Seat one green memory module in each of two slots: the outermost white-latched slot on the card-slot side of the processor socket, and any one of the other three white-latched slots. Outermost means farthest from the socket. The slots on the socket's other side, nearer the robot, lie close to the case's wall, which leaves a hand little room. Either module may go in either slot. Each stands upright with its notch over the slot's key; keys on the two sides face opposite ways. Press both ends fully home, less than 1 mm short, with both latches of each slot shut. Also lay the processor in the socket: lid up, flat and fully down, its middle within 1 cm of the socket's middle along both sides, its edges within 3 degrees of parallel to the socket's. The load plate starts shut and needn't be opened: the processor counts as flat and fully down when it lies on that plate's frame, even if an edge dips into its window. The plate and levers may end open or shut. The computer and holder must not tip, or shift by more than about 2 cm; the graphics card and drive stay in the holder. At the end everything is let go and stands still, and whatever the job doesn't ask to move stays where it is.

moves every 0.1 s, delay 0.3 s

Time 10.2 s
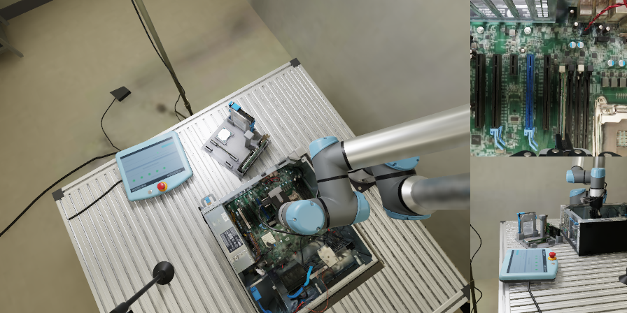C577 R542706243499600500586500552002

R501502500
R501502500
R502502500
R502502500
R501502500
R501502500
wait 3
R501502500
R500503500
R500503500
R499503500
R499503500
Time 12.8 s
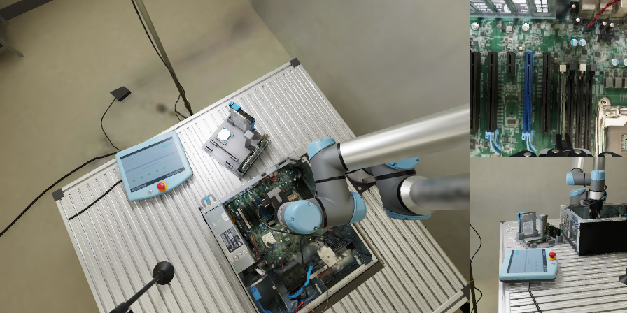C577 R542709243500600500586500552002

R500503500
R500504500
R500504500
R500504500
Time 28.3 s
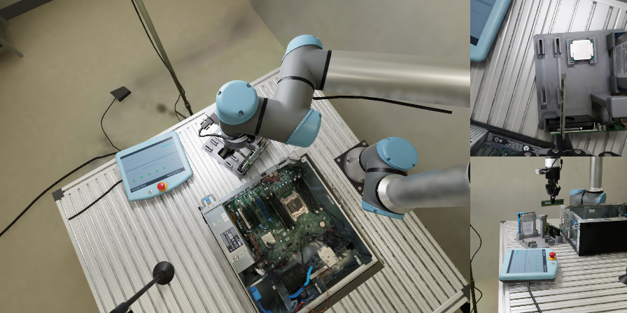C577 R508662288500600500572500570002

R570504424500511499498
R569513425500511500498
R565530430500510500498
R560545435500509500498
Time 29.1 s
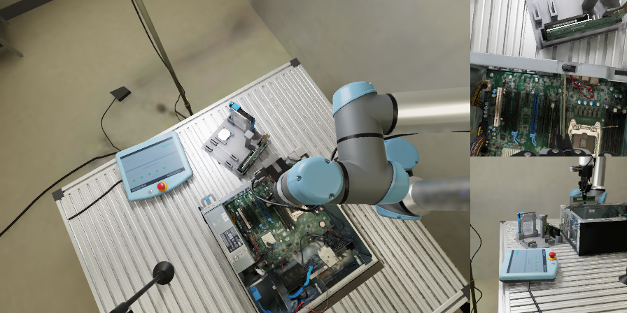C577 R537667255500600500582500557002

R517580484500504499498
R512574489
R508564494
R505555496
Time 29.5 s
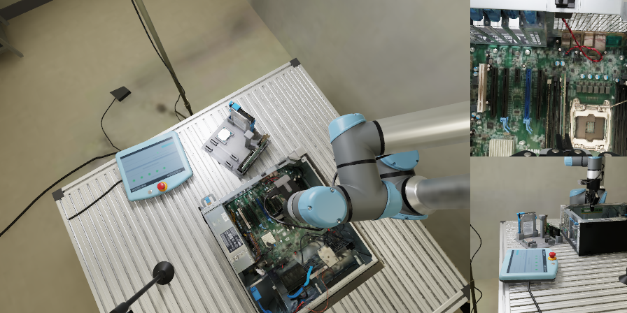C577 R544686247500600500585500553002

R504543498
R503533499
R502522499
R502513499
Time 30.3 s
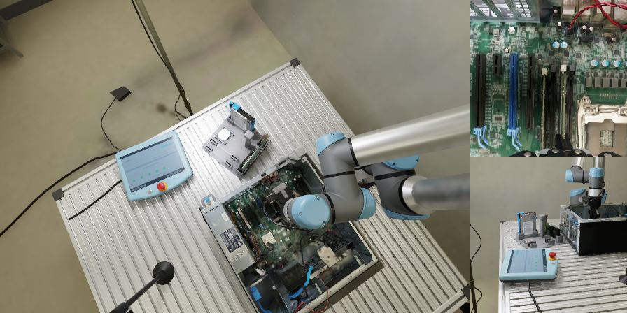C577 R546706246500600500585500552002

R502502500
R502502500
R501502500
hold
R501502500
R501503500
R501504500
R501504500
R501504500
R501504500
R501504500
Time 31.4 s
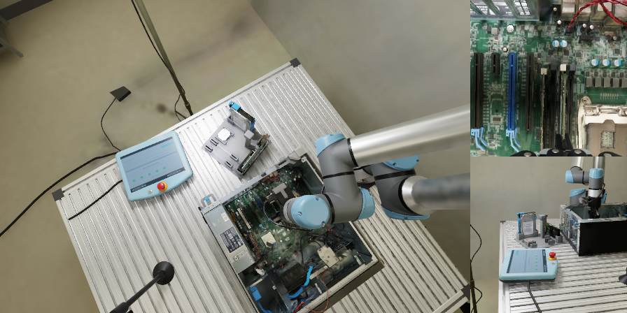C577 R546707246500600500585500552002

R501505500
R500505500
R500505500
R500504500
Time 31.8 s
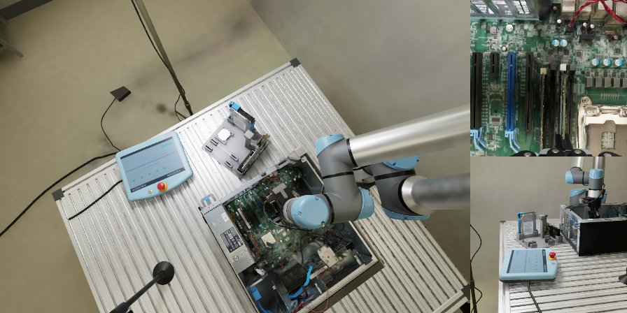C577 R546708246500600500585500552002

R501504500
R501505500
R501504500
R501504500
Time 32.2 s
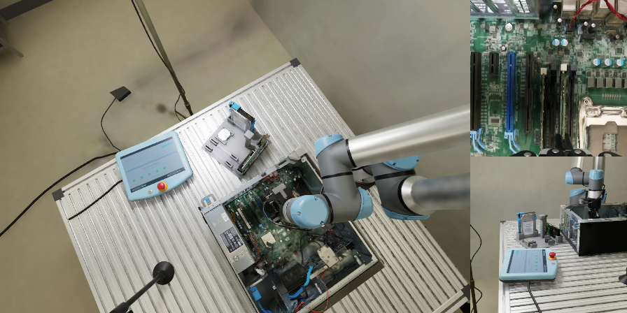C577 R546708246500600500585500552002

R501504500
R501504500
R501504500
R501505500
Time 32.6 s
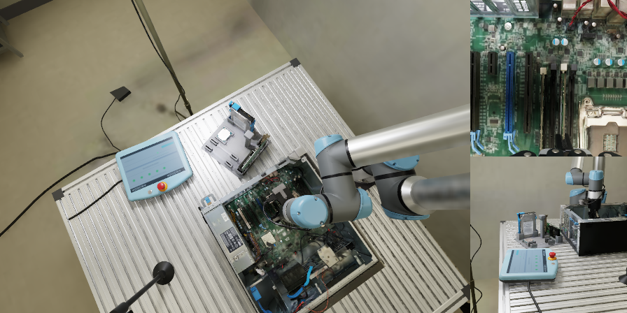C577 R546709246500600500585500552002

R500505500
R500505500
R500505500
R501505500
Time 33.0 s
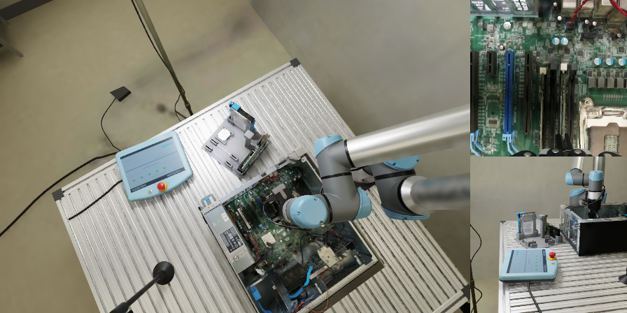C577 R546710246500600500585500552002

R500500500
R500500500
hold
hold
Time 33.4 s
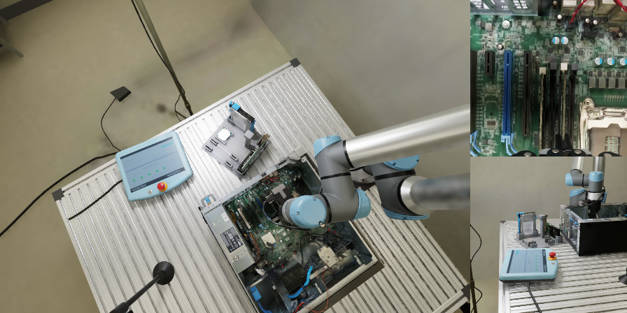C577 R546711246500600500585500552002

R500500500
R500502500
hold
R500503500
R500504500
R500503500
R500503500
R500504500
R500503500
R500503500
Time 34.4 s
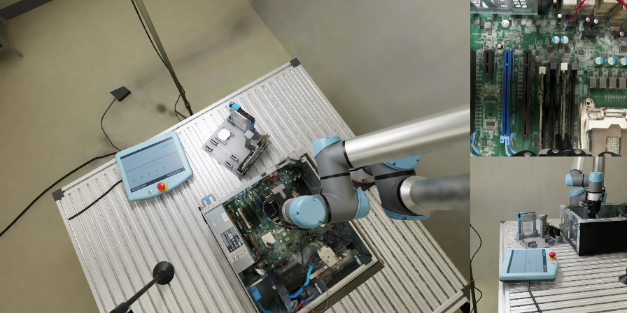C577 R546712246501600500585500552002

R500503500
R500500500
hold
hold
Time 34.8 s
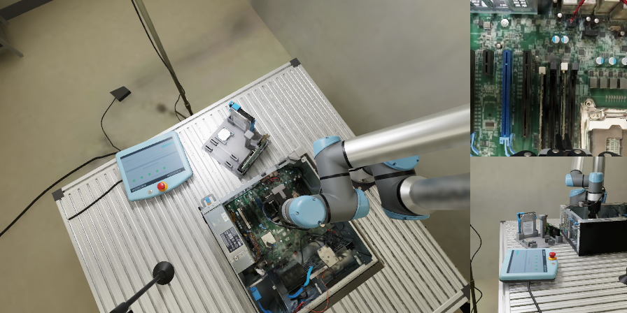C577 R546712246500600500585500552002

hold
R500501500
hold
R500502500
R500503500
R500503500
R500503500
R500503500
R500500500
hold
R501499500
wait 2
R501500501
R501501501
hold
R501502501
R501502500
R501503500
R501503500
R501503500
R501503500
R501503500
R501503500
R501503500
R500502500
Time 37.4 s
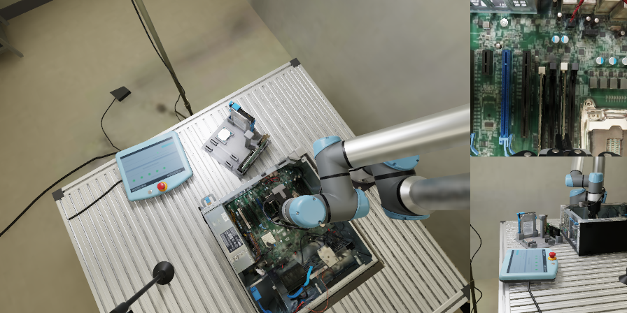C577 R546712246500600500585500552002

hold
R500502500
hold
hold
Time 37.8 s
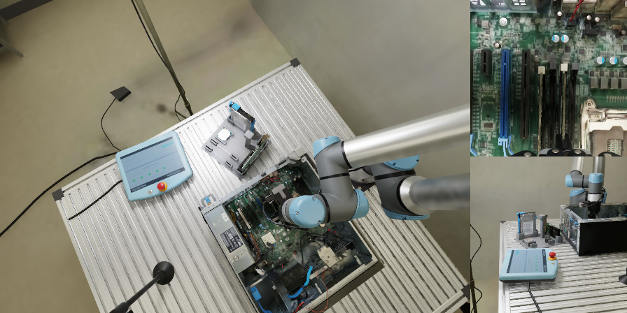C577 R546713246500600500585500552002

hold
R501501500
R500500500
hold
R500499500
hold
R500499500500500500514
R500499500500500500508
R500499500500500500508
R500499500500500500508
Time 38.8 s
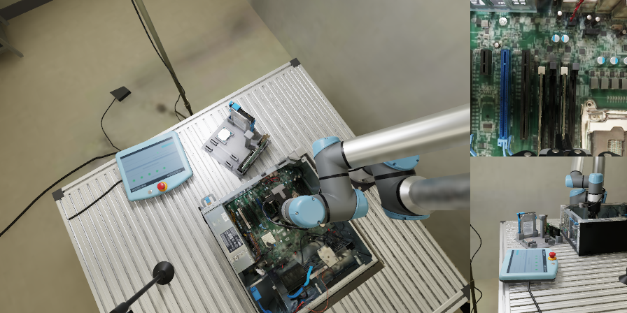C577 R546713246500600500585500552002

hold
hold
hold
hold
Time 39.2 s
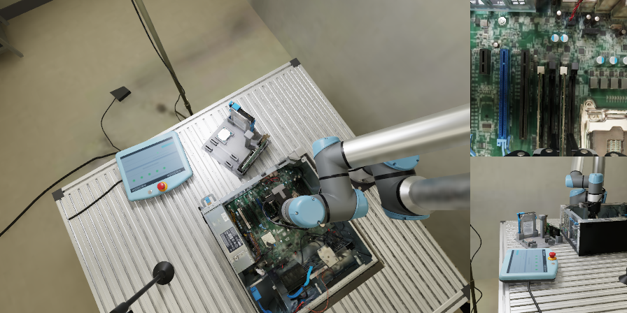C577 R546713246501600500585499552010

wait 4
R500495500
R501490500
R500478500
R500467500
R499451502500497500500
R497438505500495500500
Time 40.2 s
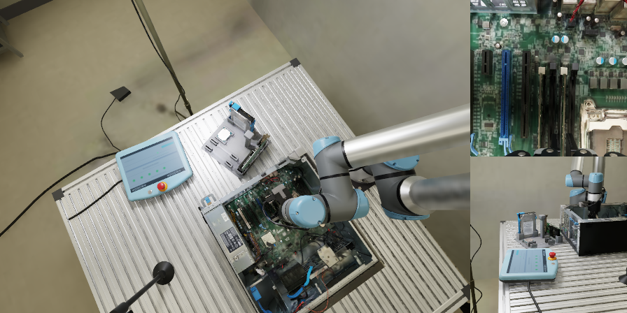C577 R546711246500600500585500552010

R492424513500488500500
R487415521500482500500
R478414534500473500500
R470416545500466500500
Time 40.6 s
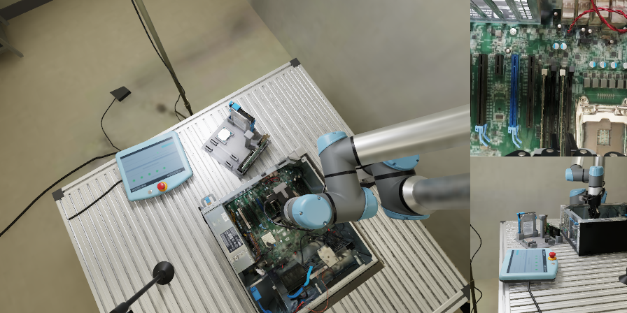C577 R545699247500600500584500554010

R461427558500459500500
R454437568500453500500
R448452576500449500500
R445464582500446500500
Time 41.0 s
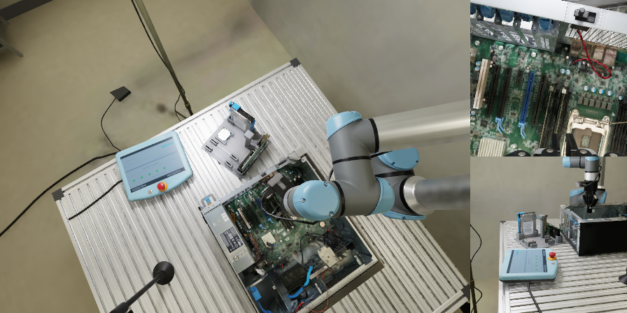C577 R539679255500600500569500572010

R442476586500444500500
R440485588500443500500
R439494589500443500500
R439501589500443500500
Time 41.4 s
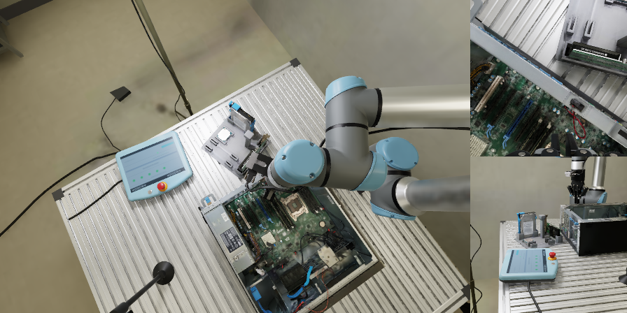C577 R527668273500600500532500595010

R439509589500443500500
R439514589500443500500
R441525587500444500500
R443534584500445500500
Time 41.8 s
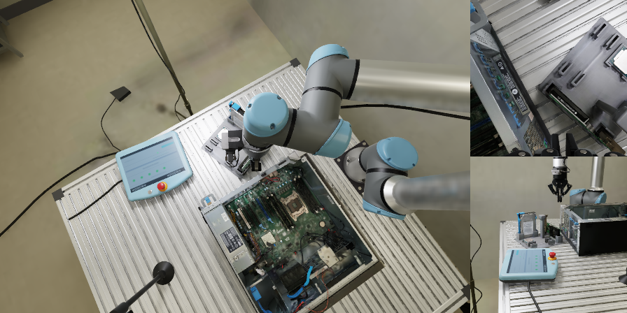C577 R512666294500600500485500599010

R451547572500452500500
R459556561500458500500
R470558544500469500500
R480558530500478500500
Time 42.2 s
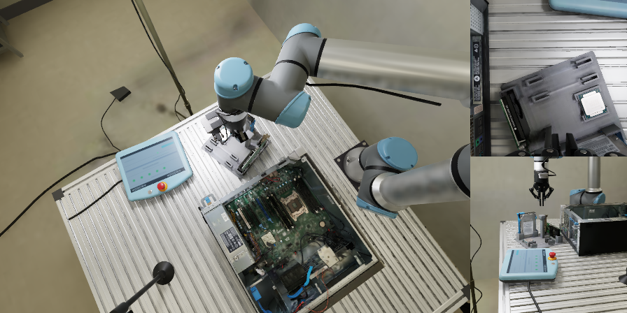C577 R498672314500600500442500582010

R488548518500487500500
R495540509500493500500
R498527505500496500500
R500518502
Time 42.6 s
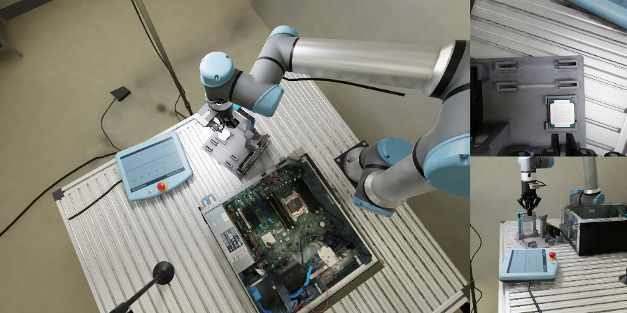C577 R491685325500600501424500565010

R500510501
R500506501
R501504500
R501503500
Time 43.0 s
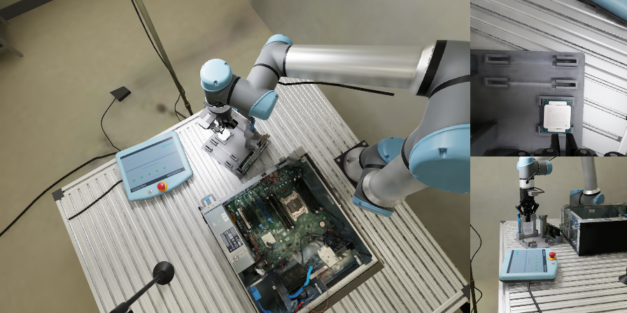C577 R490691326500600501422499562010

R501503500
R501503500
R501502500
R501502500
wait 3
